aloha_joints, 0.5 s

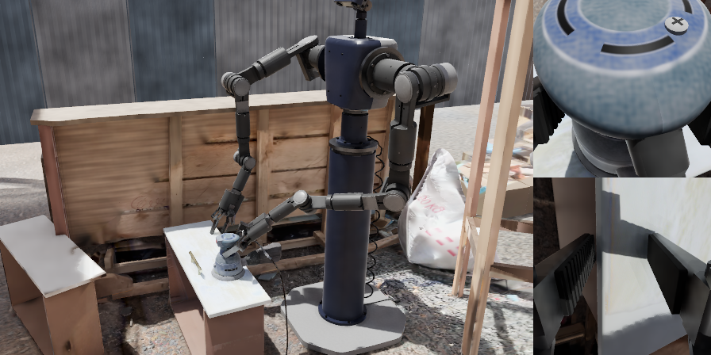R joints -25 94 85 68 -7 -32 -84, 488 -267 379, 47 5 -88, 87 10 47, 41. L joints -82 -100 135 -77 56 36 -58, 545 67 474, 78 -24 -59, -28 -96 2, 59. Camera 966 1602 1333, -33 -88 -34, -94 35 0
[-1.427, -1.738, 2.351, -1.342, 0.984, 0.635, -1.014, 0.79, -0.431, 1.640, 1.477, 1.190, -0.121, -0.552, -1.465, 0.54]

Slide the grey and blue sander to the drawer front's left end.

[-1.421, -1.739, 2.356, -1.357, 0.984, 0.655, -1.008, 0.72, -0.431, 1.640, 1.477, 1.190, -0.121, -0.552, -1.465, 0.50]
